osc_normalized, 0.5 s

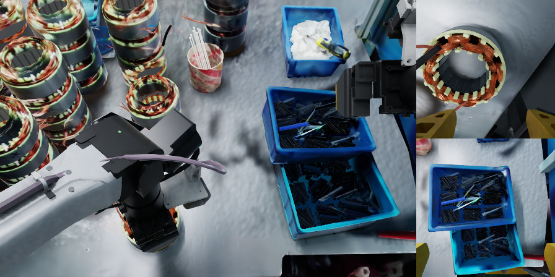R 272 -278 318, 50 -1 -86, -3 -100 -1, 94. L 176 66 120, -1 1 -100, -91 -41 0, 55. Camera -15 -21 715, 50 -2 -86, -4 -100 0

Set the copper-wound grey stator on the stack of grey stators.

[0.000, 0.000, 0.000, 0.000, 0.000, 0.000, -1.00, -0.035, -0.021, -0.218, 0.010, -0.012, -0.013, -0.17]
